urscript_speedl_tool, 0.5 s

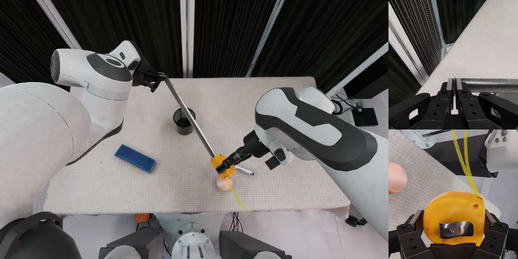R 116 655 126, -61 70 -38, -59 -72 -37, 65. L -101 608 427, 58 70 42, 54 6 -84, 3. Camera 847, 2 93 36, 100 -3 0

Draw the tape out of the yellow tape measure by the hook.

speedl(in_tool([0.000, -0.001, -0.001, 0.00, 0.00, 0.00]), a=5) # right
rq_move(182) # right
speedl(in_tool([0.000, 0.000, 0.000, 0.01, 0.01, 0.00]), a=5) # left
rq_move(254) # left
